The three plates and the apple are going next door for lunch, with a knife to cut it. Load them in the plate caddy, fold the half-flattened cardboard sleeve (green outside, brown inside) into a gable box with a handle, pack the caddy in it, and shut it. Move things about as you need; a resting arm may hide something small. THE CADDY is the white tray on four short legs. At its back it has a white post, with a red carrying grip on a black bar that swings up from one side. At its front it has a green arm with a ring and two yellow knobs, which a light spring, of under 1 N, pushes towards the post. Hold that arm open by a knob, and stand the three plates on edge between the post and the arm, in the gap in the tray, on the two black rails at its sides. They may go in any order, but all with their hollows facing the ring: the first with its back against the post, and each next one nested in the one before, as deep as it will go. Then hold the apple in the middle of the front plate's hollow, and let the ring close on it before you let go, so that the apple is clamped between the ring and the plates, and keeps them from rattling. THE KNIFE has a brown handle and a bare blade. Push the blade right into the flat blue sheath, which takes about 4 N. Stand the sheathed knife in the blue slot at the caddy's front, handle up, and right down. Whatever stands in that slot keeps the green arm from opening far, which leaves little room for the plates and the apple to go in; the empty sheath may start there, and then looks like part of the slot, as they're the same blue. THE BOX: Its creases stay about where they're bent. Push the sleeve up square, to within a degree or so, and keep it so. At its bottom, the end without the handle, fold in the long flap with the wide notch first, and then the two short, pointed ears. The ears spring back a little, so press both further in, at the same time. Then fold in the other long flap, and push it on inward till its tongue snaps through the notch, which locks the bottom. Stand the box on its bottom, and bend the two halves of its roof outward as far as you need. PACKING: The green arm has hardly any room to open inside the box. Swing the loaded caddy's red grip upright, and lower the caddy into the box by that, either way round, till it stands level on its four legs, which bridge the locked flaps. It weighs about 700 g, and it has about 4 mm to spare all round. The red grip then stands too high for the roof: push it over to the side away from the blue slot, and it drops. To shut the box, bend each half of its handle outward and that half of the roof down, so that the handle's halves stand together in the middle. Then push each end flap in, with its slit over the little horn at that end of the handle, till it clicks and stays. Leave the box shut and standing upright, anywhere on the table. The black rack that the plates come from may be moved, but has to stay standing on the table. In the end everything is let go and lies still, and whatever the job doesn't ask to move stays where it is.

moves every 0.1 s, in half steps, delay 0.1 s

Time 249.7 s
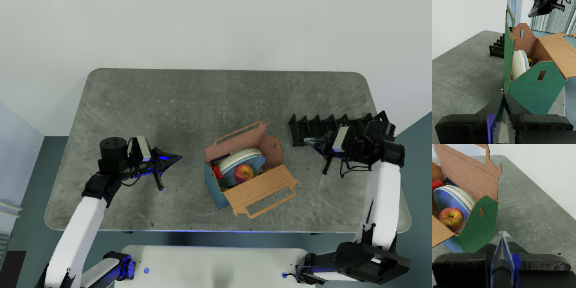C564 R572670340429550549549486586000 L477673326586537534537499407000

R488514477480498513500
R488514477480500513500
R489514479480500513500
R489514479481498512500
R489514479480498513500
